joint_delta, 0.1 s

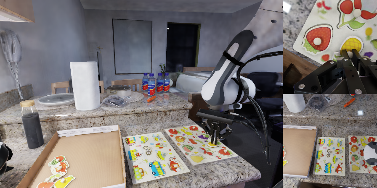R joints -7 -1 -15 -155 -3 154 51, 378 -154 29, 0 -2 -100, 93 37 -1, 12. Camera 10 421 413, 87 -43 -25, -44 -90 0

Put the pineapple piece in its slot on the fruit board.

R501514500514498495497488
